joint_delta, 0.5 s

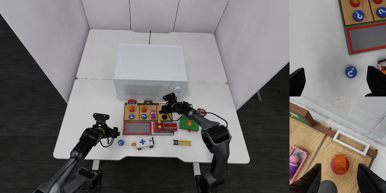R joints 22 112 -72 9 20 -13, 441 -108 79, 46 28 -84, 46 -89 -4, 47. L joints -22 60 -38 4 45 -15, 234 230 187, 47 -12 -87, -14 -99 7, 80. Camera -93 47 1073, 52 -1 -85, 2 -100 2

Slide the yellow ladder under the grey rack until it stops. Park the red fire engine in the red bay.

R517349621512584946501 L421772318341538144499
